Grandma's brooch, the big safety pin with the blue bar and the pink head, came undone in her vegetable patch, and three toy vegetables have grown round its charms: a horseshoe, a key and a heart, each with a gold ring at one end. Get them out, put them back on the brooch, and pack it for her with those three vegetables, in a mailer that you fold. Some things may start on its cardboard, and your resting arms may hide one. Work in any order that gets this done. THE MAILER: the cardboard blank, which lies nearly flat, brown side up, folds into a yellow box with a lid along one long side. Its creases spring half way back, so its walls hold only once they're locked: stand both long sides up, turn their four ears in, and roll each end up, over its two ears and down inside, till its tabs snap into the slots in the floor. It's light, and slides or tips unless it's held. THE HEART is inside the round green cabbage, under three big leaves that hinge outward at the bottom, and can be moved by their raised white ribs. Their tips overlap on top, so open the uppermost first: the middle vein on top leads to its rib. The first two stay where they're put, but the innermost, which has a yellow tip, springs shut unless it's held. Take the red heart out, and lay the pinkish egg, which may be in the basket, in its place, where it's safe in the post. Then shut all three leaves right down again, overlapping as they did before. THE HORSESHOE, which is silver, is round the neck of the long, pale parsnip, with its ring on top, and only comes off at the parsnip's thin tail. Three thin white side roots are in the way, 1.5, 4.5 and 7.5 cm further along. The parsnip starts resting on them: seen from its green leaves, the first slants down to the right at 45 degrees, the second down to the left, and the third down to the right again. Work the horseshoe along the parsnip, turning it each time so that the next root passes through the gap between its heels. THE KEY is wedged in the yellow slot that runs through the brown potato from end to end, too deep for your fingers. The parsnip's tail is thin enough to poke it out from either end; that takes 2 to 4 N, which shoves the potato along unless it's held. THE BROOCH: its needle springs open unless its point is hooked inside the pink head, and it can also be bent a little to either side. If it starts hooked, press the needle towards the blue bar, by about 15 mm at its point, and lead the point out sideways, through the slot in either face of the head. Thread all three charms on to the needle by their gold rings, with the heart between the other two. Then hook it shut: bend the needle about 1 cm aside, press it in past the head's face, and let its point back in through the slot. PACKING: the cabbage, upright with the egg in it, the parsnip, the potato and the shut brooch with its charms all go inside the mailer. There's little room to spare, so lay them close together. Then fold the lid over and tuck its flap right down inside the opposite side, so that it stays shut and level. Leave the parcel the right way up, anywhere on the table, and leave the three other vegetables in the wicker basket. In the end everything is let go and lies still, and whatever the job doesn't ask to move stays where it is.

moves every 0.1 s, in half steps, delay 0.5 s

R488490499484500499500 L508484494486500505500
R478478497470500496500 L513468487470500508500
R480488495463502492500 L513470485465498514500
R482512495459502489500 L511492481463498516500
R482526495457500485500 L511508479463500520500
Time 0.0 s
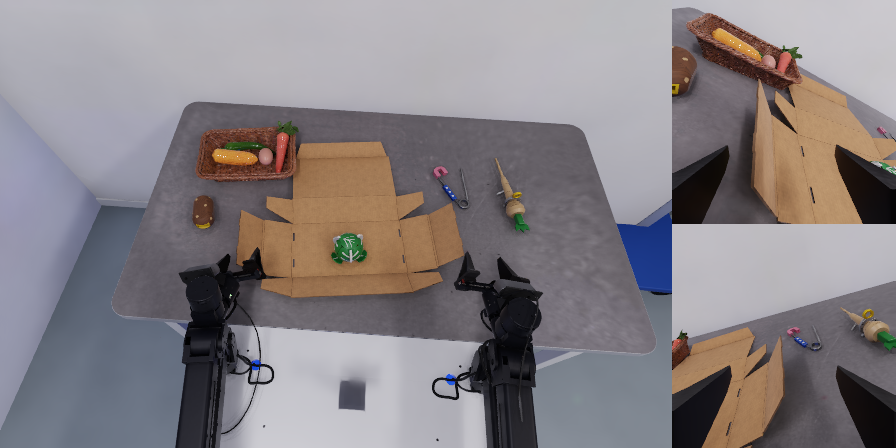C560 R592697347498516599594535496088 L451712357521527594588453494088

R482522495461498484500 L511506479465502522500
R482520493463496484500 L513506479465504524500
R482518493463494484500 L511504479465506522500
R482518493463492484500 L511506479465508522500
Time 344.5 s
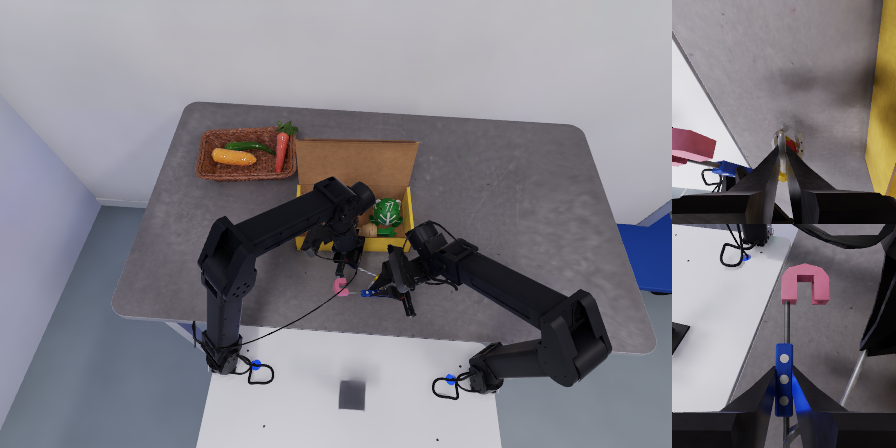C560 R524713327428568487487505599014 L520718345527593477528516595005

L499476478513474523496
L501478476513470519496
L500478474513468515496
L500484472510470507496
L502488470510470501496
L506492470508474500496
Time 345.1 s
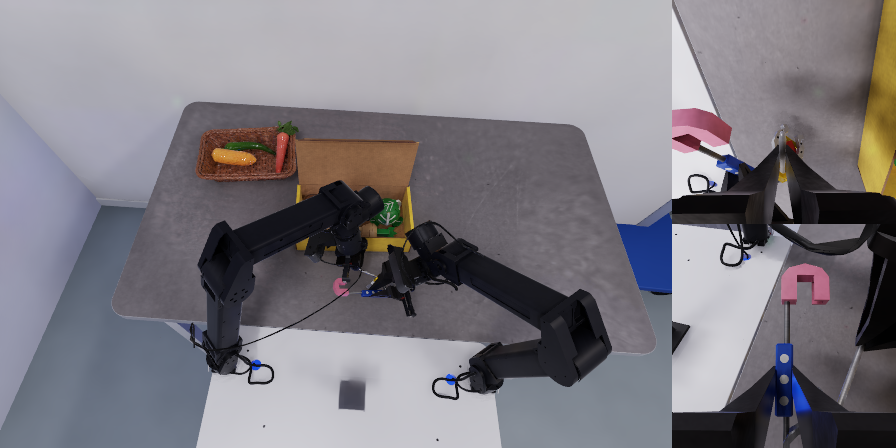C560 R524714327428568487487505599014 L519716343518597485517512598005

R502504500 L506494476508476500496
R502504500 L507496478506482498496
R502504500 L507496484502490496496
R502504500 L507496486502492496496
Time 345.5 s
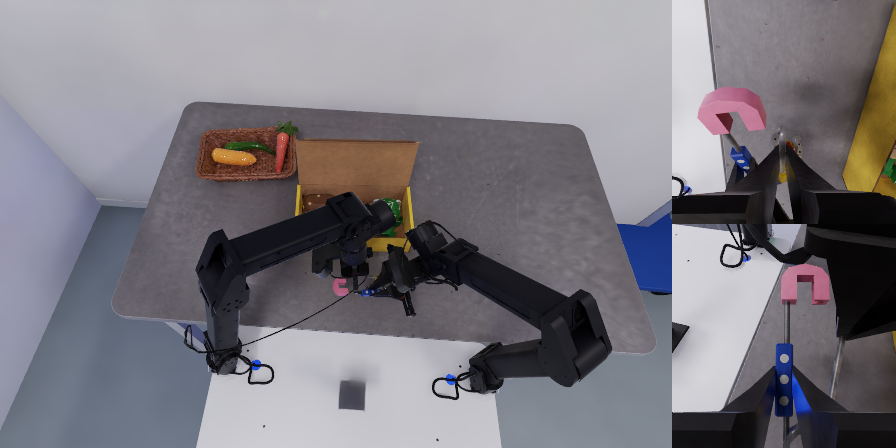C560 R524713327427567487486504599014 L518713339510599496497504600005

R502504500 L509496481504490498496
L509496477504488498496
L507496480504488498496
L507496484500494496496
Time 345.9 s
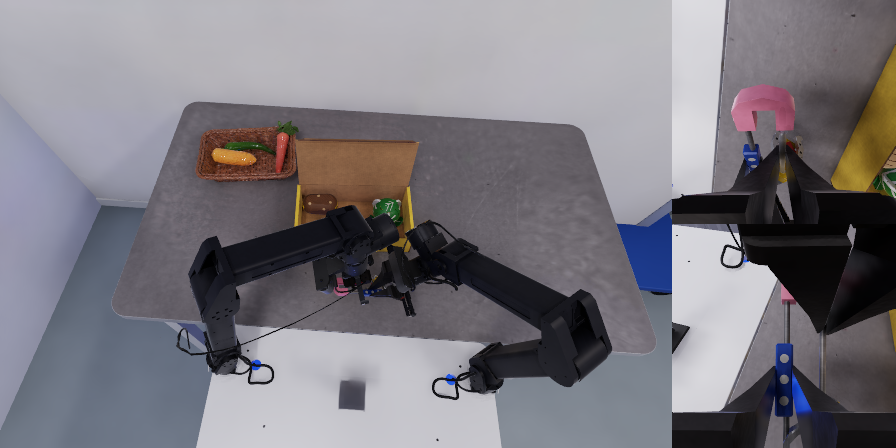C560 R524713327427567487486504599014 L518713335509600503483498598005

L505496490
L505496492
L507496490
L507496490
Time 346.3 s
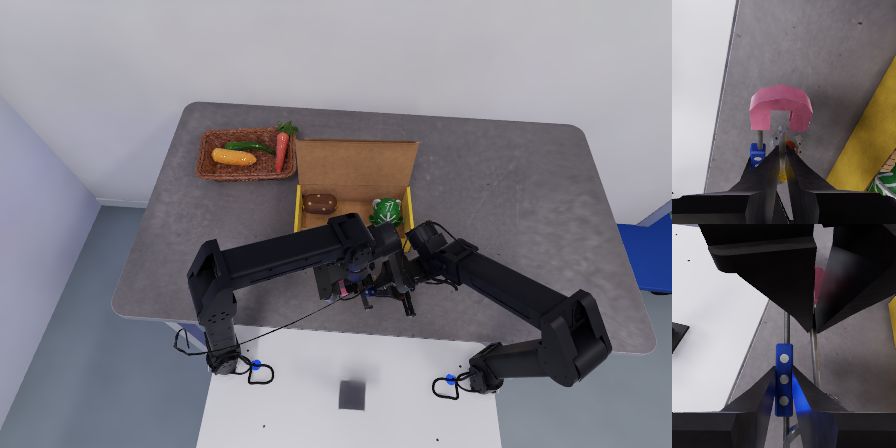C560 R524713327427567487486504599014 L518713334507599508475495597005

L505496490
L505496492
L505496492
L505496490
L507496490
L505496490
L505494490
L505494490
L505496492
L505494492
L501504492501502486496
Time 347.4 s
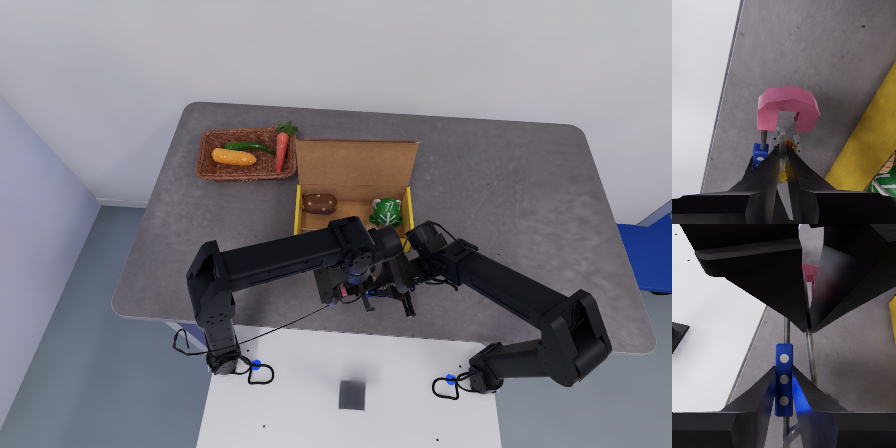C560 R524713327427568487486504599014 L518713333507599509473494596005

L498512492503502478496
L496516492504504472496
L496520494504504472496
L496512502499510482496
L497504510494516492496
L497500512490520497496
L497500512490522499496
R498496498 L497498508494514500514
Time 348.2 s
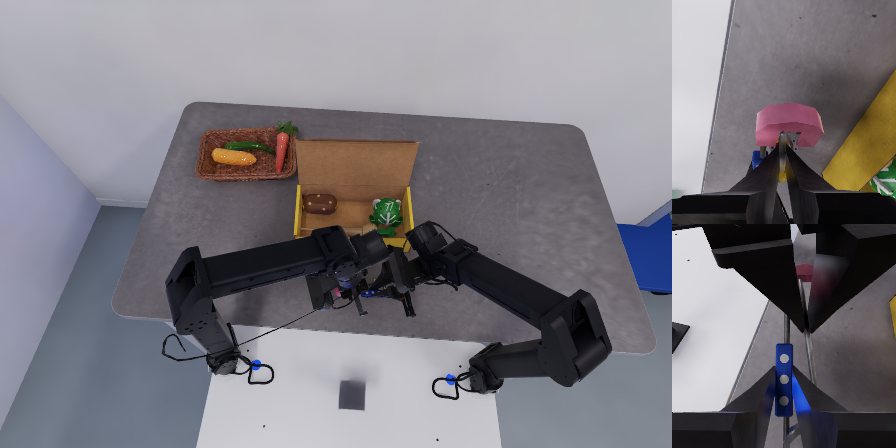C560 R524713327428568487487505599014 L517715333521597513473493596004

R498496494 L494498500498510500510
R498496496 L496500494498504502506
R496494496
R496494496
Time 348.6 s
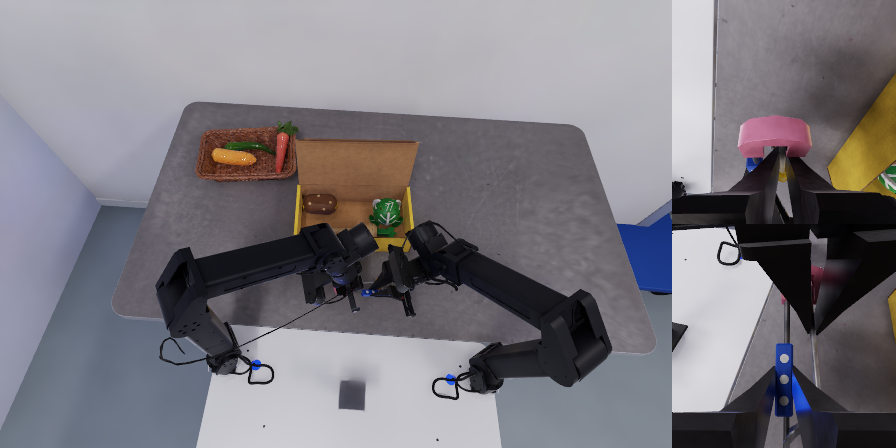C560 R525714327428569488489505599014 L518717335528596507481498598005

R496496496 L502496498
R496494496 L494466498
R496494496 L486438497
R496496496 L488452497
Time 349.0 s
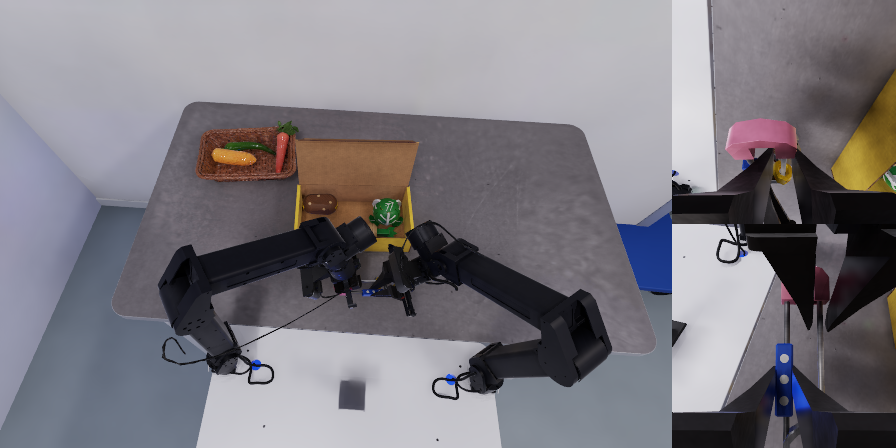C560 R525714327428569488488504599014 L517717336527596505485499599014

R496496496 L492482497
R496494496 L496500496
R496496496
R496496496
R496494496
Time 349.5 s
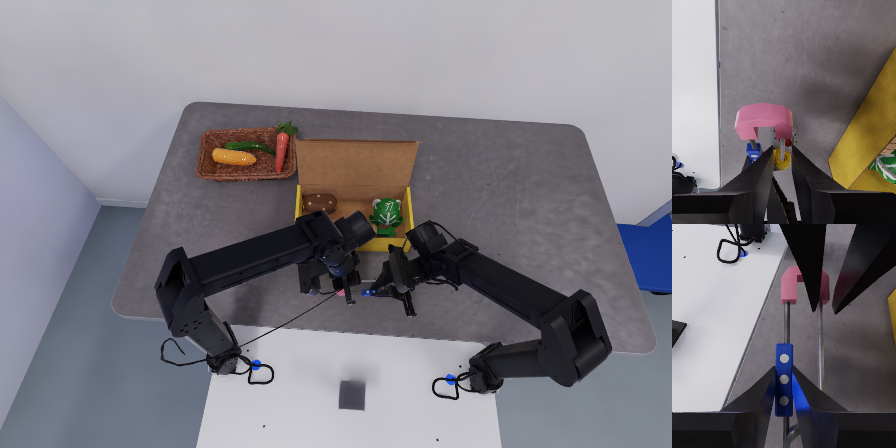C560 R525714327428569488488504599014 L516711336527596505485499599014

R496496496
R496496496
R496496496
R496496496
R496494496
R496494496
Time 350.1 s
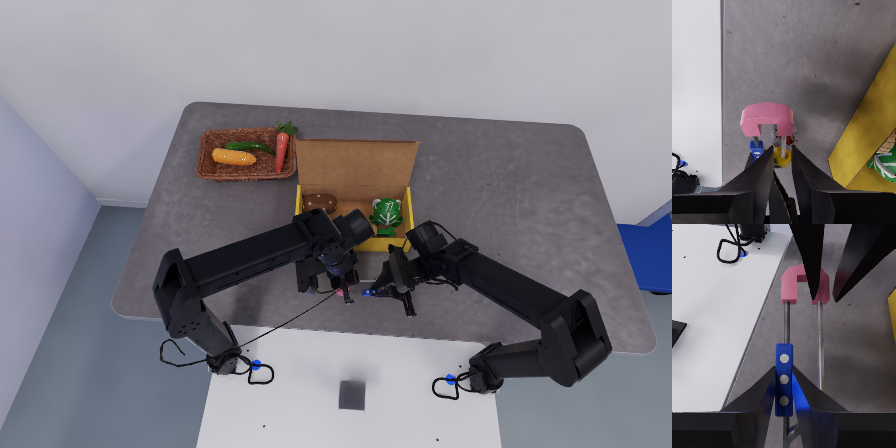C560 R525714327428569488488504599014 L515710335527596504485500599014

R496496496
R496496496 L476486503506506502500
R496496496 L452472505514514503500
R496496496 L454476507520524507495
R496496496 L466488506525530510495
R496496498 L474498508525534512500
R498496498 L476496507527536512500
L479496509527536512500
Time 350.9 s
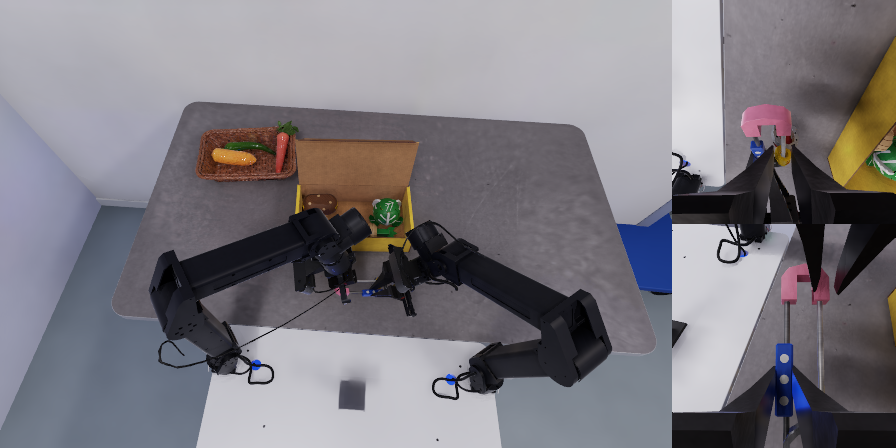C560 R525714327428569488488504599014 L513708336528596505488498599014

L479494511527534512500
L479496513525534514500
L479498513525534514500
L479498513527534516500
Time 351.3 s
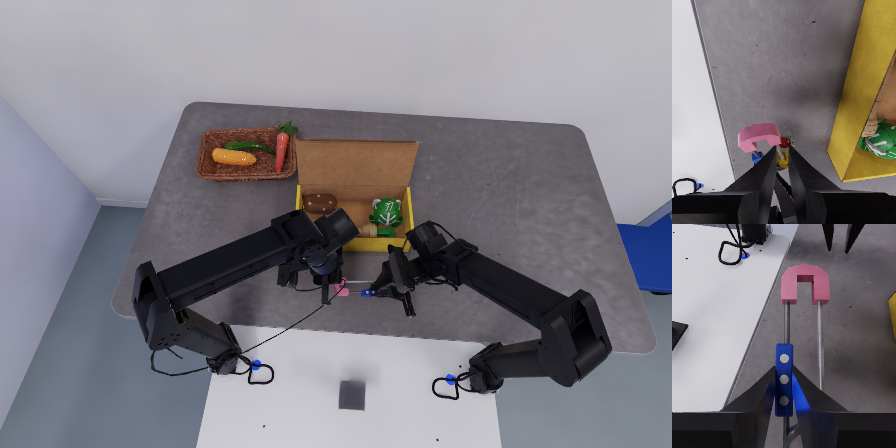C560 R524714327428568488487504599014 L507705337525596514506484598009

L479496513527534516500
L481496515527534518500
L481496515527534518500
L479496517525534520500
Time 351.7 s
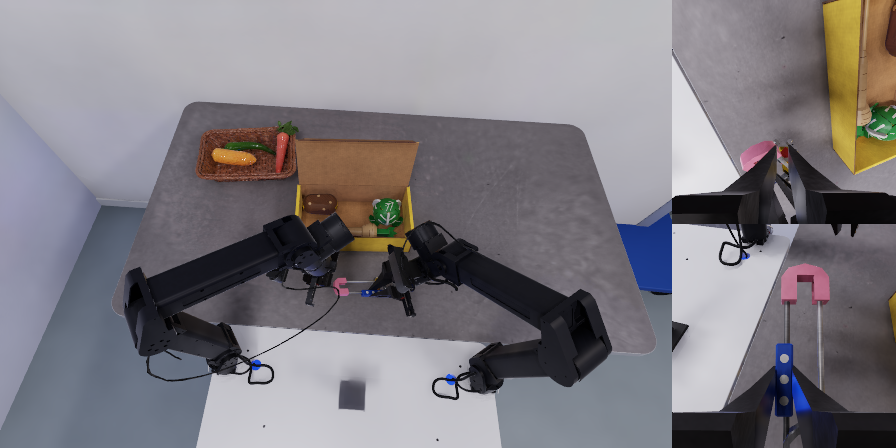C560 R524714327428568488487504599014 L502704338522595523529472591009

L479496517525532520500
R497472512502502496490 L481496515523530519500
R496446524505504492490 L485494513521526517500
R496440530507504488490 L487494513519522515500
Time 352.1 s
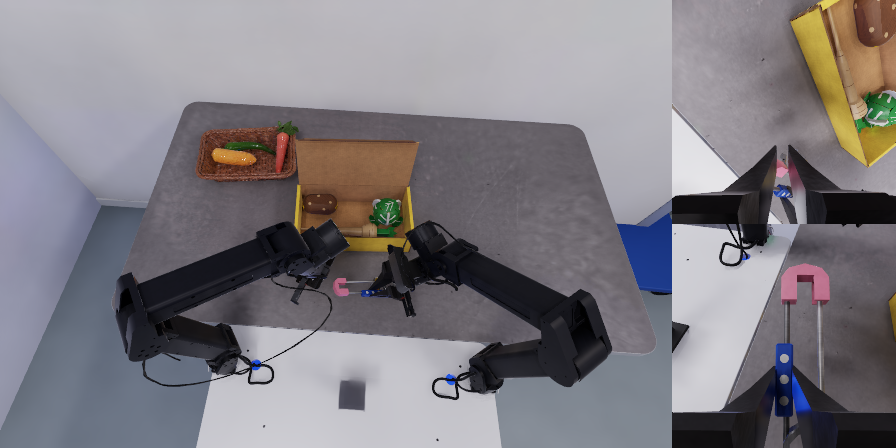C560 R524714327428568487487504599014 L499704340518593532550463578009

R499460544505506482490 L487496513519520515500
R498476560502510476490 L487496513519520517500
R498484568504510474490 L487494515517520517500
R498490570504510476490 L487494515517520517500
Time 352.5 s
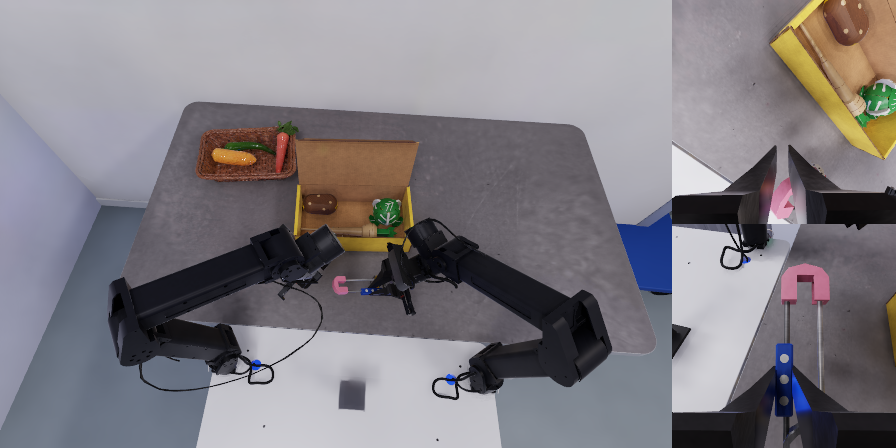C560 R523710328428568488487504599014 L495703342515590541568461562009

R497494574504510476490 L485494513517520517500
R497500574506510476490 L485494513517520517500
R499504576506510476490 L487494513517520517491
R499508578506510476490 L487492515519520519491
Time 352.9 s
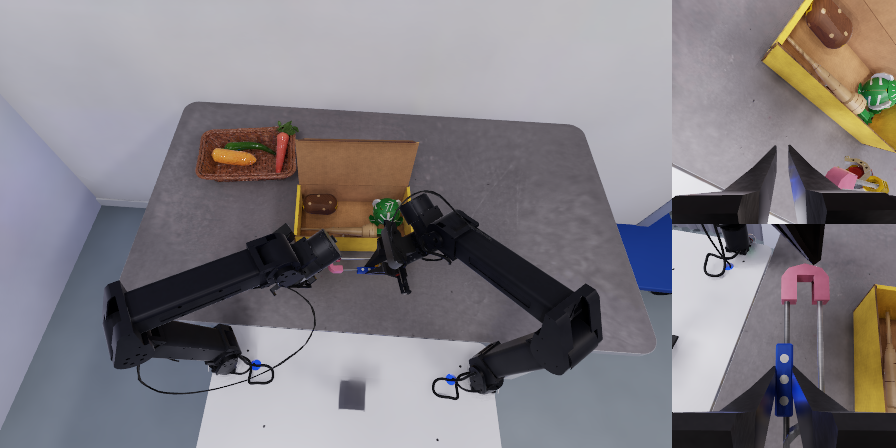C560 R521700338434575493490501600014 L492703343513588547579463548009

R499512578506510476490 L487492513519518519500
R499512578508510475490 L487492513517518519500
R499512580508510473490 L487492513517518519500
R499514576506510476490 L487492513517518519500
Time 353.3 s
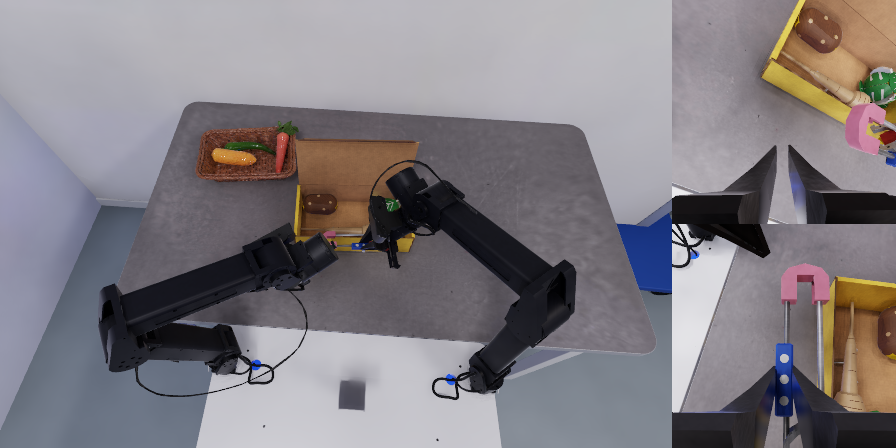C560 R518697351443582499495498600014 L489703345510585552588468535005

R505514546503506482490 L493494510513510511500
R506516538503506484490 L495494510511508509500
R503514542505506484490 L495492510511510509500
R501518546505506484490 L493492510511510511500
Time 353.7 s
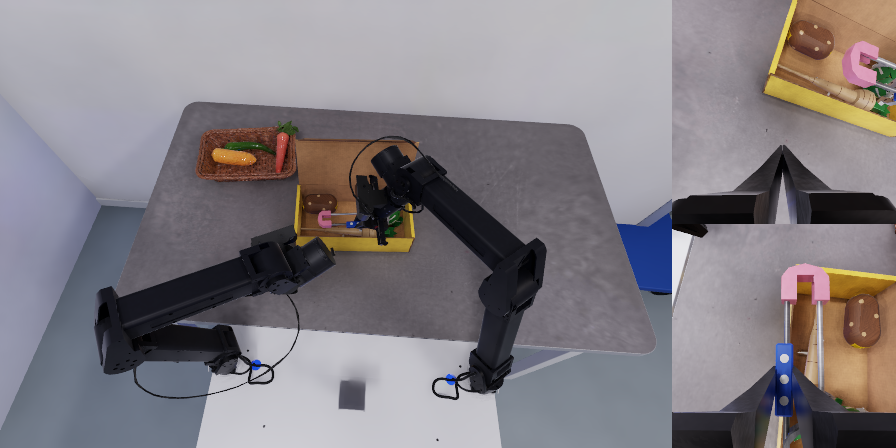C560 R515698366454589506499493600014 L487703346507581558595477521000

R504518536503504484490 L495492510511508509500
R506516530501504486490 L495494508508506507500
R507516524501504488490 L497492508508504505500
R507516520501504490490 L499492508508502503500
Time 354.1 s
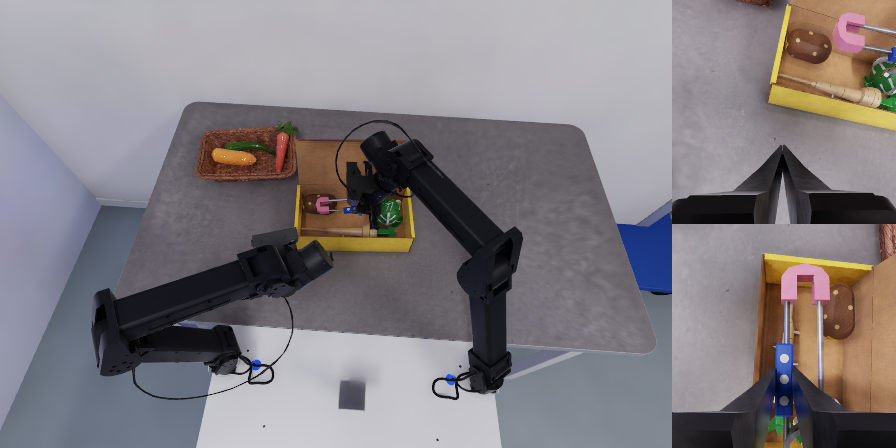C560 R514698376462592510502490599014 L485703347505579562598484512000

R507514518501504490490 L499494508508502503500
R507512512501502492490 L495494508511508509500
R508514505500502492490 L491492511513512515500
R506512506500502494490 L487490513515514519500
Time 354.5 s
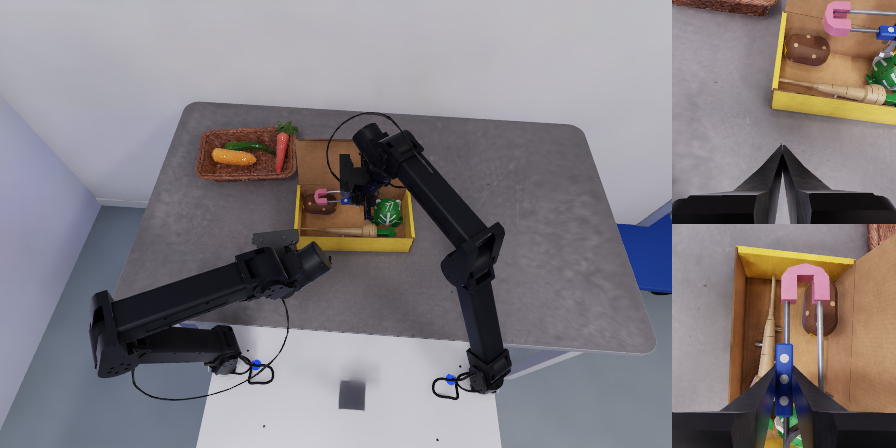C560 R513699382467594513503487599014 L484702348504577564599489506000

R506512506502502494490 L493492510511510511500
R506512506502502494490 L498492506508504505500
R506510508502502494490 L502492506
R506506508 L500494506
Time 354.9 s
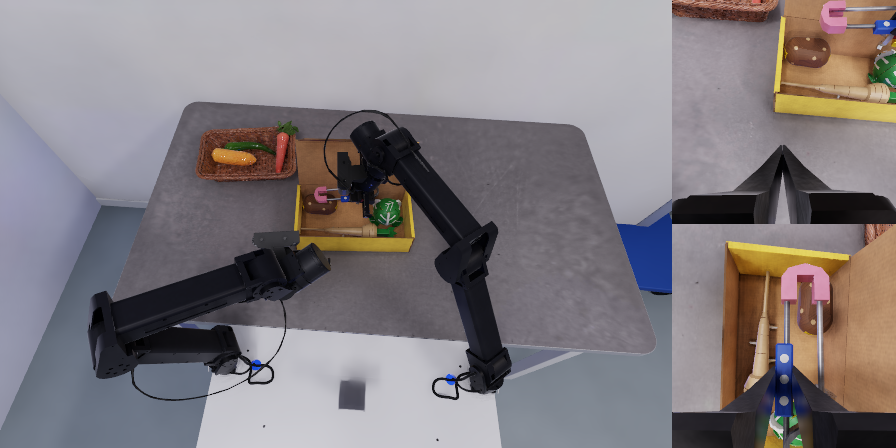C560 R513700384469594513503487599014 L483703348503575566600494502000

R508510507 L500494504
R508512505 L500494504
R508512505 L500492504
R508512505 L500492506
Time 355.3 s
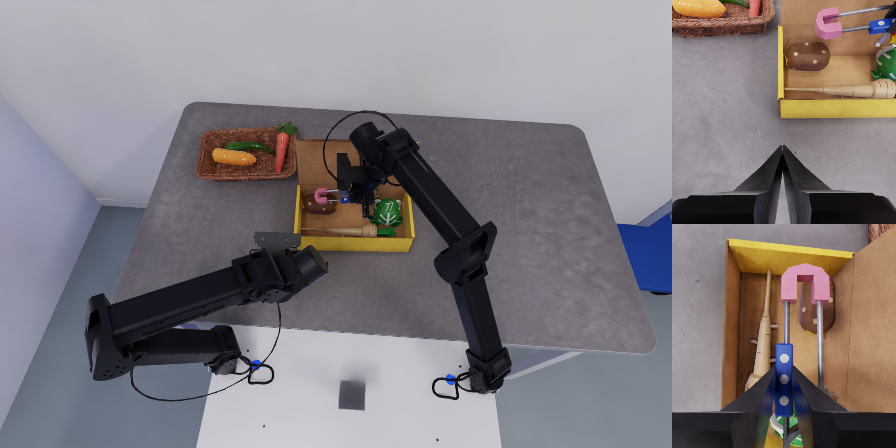C560 R513700384470594513503487599014 L481702349502572569600501496000

R508512505 L500494506
R506510508 L502492504
R506510508 L502492504
R506508508 L500492506
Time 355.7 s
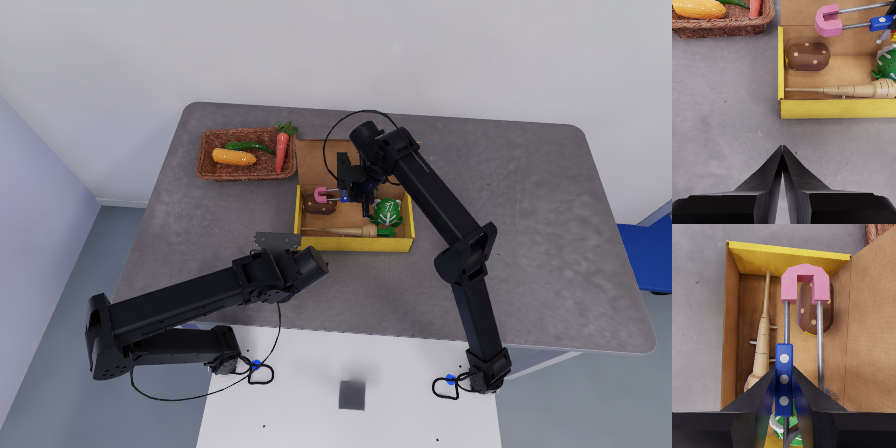C560 R513700384470594513503487599014 L481702349502572569600501496000

R506510506 L500492506
R508510505 L500492506
R508512505 L502492504
R506510508 L502492504
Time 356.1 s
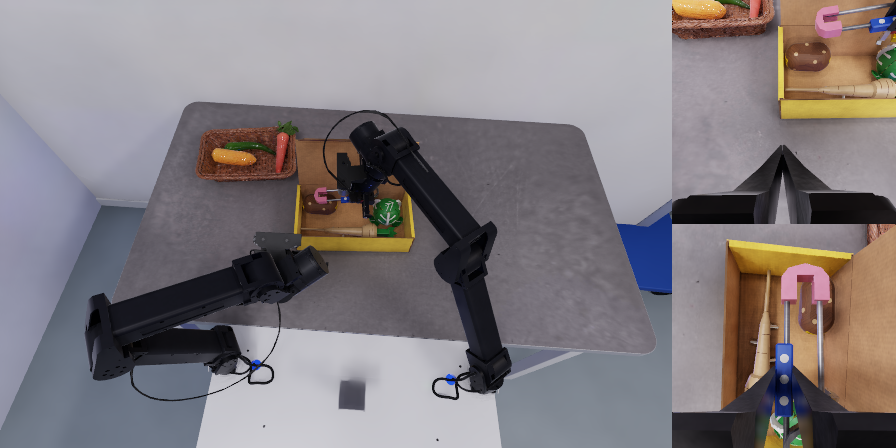C560 R513700384470594513503487599014 L481702349502572569600501496000

R506508508 L502492504
R506508508 L500492506
R506510508 L500492506
R506510508 L502494504
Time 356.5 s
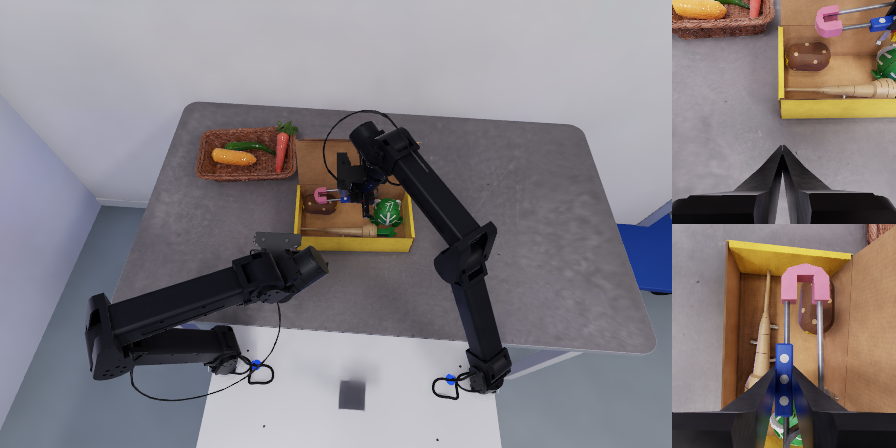C560 R513700384470594513503487599014 L481702349502572569600502496000

R508512505 L502494504
R508512505 L502494504
R506510508 L502494504
R506508508 L502494504
